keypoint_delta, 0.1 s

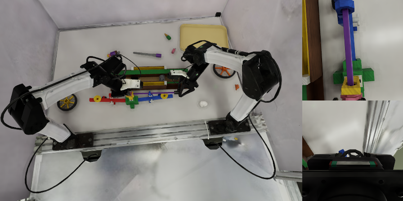R 135 774 340, -48 72 -50, 4 -55 -83, 45. L -122 756 331, 43 90 0, -4 2 -100, 21. Camera 885, -1 93 36, 100 2 0

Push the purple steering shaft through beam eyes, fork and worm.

R488501500500475464497525539 L500501500501499505500499495
